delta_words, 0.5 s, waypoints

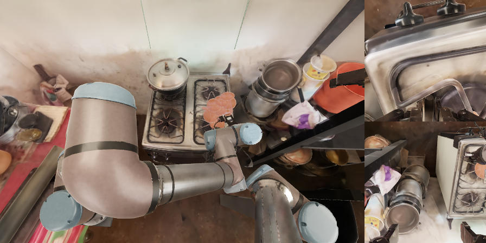R 463 338 275, 0 88 48, -100 -1 3, 87. L 216 764 294, -4 92 38, -97 -13 19, 20. Camera 861, -2 90 43, 100 2 0

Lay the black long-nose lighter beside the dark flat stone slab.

L down 1 away 1 tipaway 0 close 20
